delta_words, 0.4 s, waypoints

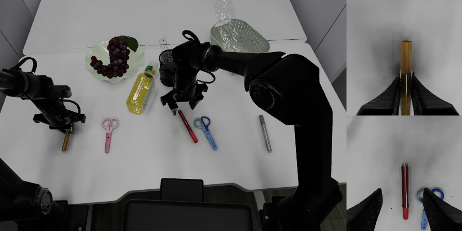R 37 634 431, -3 100 -3, 92 4 40, 57. L -326 675 374, 1 100 1, 100 -1 1, 14. Camera 697, 1 84 54, 100 -1 0

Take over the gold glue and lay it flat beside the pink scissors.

R right 4 down 2 away 1 tipaway 2 ccw 1 tipright 2 open 1 L left 1 down 8 near 6 tipnear 1 open 18
